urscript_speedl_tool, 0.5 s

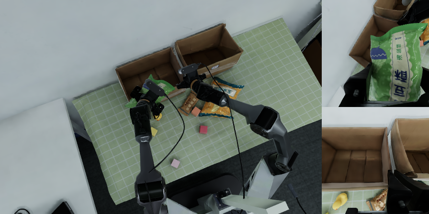R 116 1157 508, -26 73 63, 92 0 39, 7. L -56 1050 364, 8 83 55, 79 29 -55, 92. Camera 1312, 0 96 29, 100 0 0

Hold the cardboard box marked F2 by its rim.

speedl(in_tool([0.000, 0.000, 0.000, 0.00, 0.00, 0.00]), a=5) # right
rq_move(249) # right
speedl(in_tool([0.086, -0.155, 0.097, 0.06, 0.34, 0.30]), a=5) # left
rq_move(28) # left
